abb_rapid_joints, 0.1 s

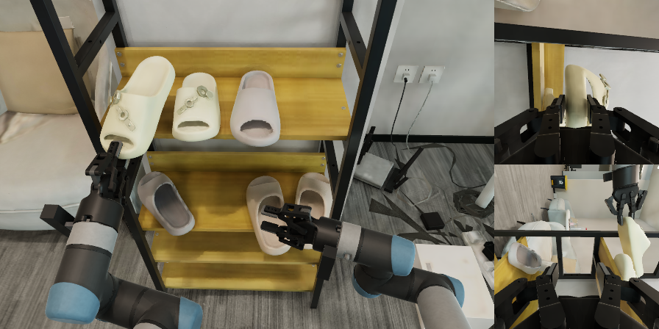R joints -195 -58 92 -215 -2 -89, 635 -31 718, 30 96 0, -1 0 100, 51. L joints -195 -83 105 -216 -78 -91, 656 266 893, 97 -4 22, -22 8 97, 27. Camera 151 -9 1401, 69 3 -72, 4 -100 -1
T_ROB_R: MoveAbsJ [-195.5,-58.5,92.3,-214.7,-1.8,-89.3], vmax, fine, tool0;
T_ROB_R: g_MoveTo 50.7;
T_ROB_L: MoveAbsJ [-195.1,-82.6,105.4,-216.0,-77.7,-90.9], vmax, fine, tool0;
T_ROB_L: g_MoveTo 26.9;

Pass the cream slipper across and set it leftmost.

T_ROB_R: MoveAbsJ [-195.9,-59.5,95.7,-211.3,-2.7,-95.0], vmax, fine, tool0;
T_ROB_R: g_MoveTo 50.6;
T_ROB_L: MoveAbsJ [-198.0,-82.1,102.1,-208.7,-68.6,-89.2], vmax, fine, tool0;
T_ROB_L: g_MoveTo 0.1;
